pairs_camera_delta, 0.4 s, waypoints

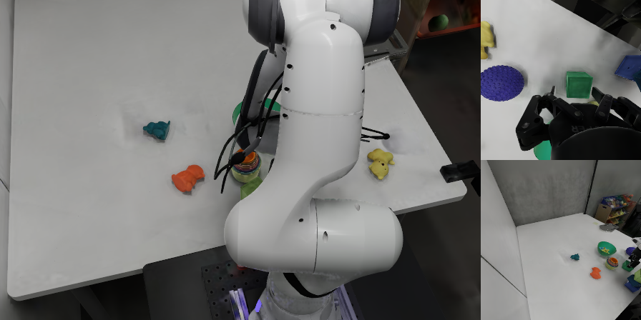R 140 33 1332, 0 56 83, -81 49 -33, 88. Camera 1159, 0 -57 -82

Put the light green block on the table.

position x=-8 y=-52 z=-99 rotation rx=-0.7 ry=-0.1 rz=-0.1 grip=-1
